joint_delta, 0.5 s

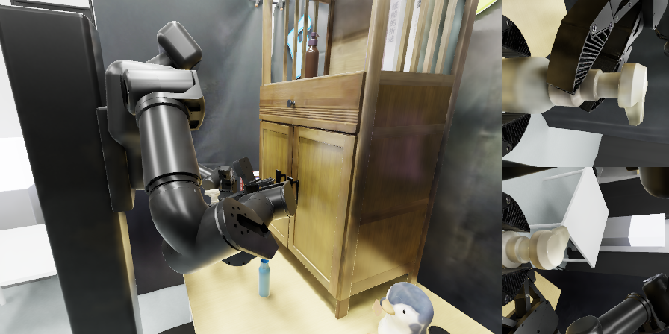R joints -5 -48 40 -121 -14 2 72, 154 2 292, -48 79 -37, 85 52 1, 38. L joints -11 43 -51 -97 16 -18 -72, 157 1 221, -51 -82 -27, -85 53 0, 57. Camera -26 -759 644, 37 89 -27, 92 -39 0

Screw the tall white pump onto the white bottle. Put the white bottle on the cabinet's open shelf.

R524487483488496503466462 L519513512485501505537459
